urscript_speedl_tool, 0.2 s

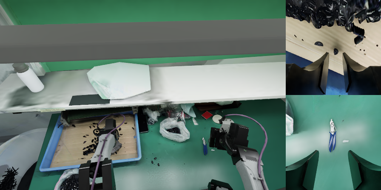R 403 716 314, 10 72 68, 99 0 -14, 57. L -171 825 299, -17 97 19, 76 1 65, 26. Camera 866, 0 73 68, 100 0 0

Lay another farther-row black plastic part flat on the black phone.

speedl(in_tool([0.000, 0.000, 0.000, 0.00, 0.00, 0.00]), a=5) # right
rq_move(89) # right
speedl(in_tool([-0.014, -0.004, 0.017, 0.00, 0.00, 0.00]), a=5) # left
rq_move(177) # left
